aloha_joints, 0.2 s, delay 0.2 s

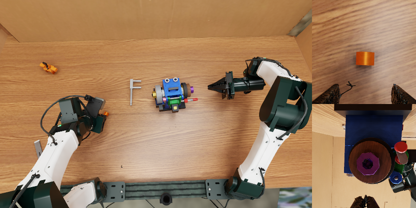R joints -16 136 98 -84 -69 53, 396 -206 112, 8 94 -32, -100 7 -5, 0. L joints 11 78 34 -20 15 27, 290 267 64, 47 -17 -86, -33 -94 0, 40. Camera 62 39 785, 37 -2 -93, -3 -100 1
[0.189, 1.358, 0.596, -0.354, 0.261, 0.468, 0.44, -0.278, 2.379, 1.704, -1.466, -1.206, 0.921, 0.00]

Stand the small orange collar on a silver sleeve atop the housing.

[0.165, 1.454, 0.581, -0.244, 0.257, 0.459, 0.46, -0.278, 2.379, 1.704, -1.466, -1.206, 0.921, 0.00]
